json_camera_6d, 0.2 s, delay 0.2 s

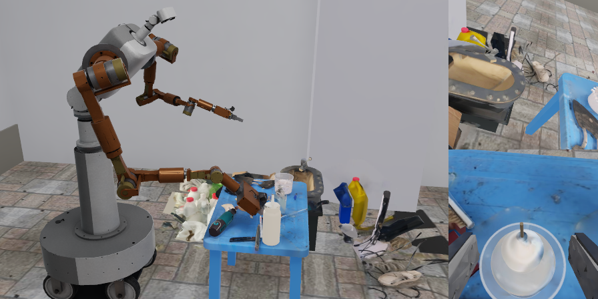R 179 263 1742, 76 62 20, -3 34 -94, 46. L 88 -161 2318, 92 38 3, 1 7 -100, 84. Camera 910, 0 -94 -34
{"right": {"position": [0.179, 0.263, 1.742], "rotation": [0.647, -0.709, -0.280, -0.033, 0.341, -0.939], "gripper": 0.046}, "left": {"position": [0.088, -0.161, 2.318], "rotation": [0.386, -0.920, -0.064, 0.006, 0.072, -0.997], "gripper": 0.084}}

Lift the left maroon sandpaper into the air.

{"right": {"position": [0.159, 0.235, 1.738], "rotation": [0.648, -0.708, -0.281, -0.034, 0.341, -0.939], "gripper": 0.052}, "left": {"position": [0.086, -0.132, 2.297], "rotation": [0.493, -0.867, -0.075, 0.022, 0.099, -0.995], "gripper": 0.077}}
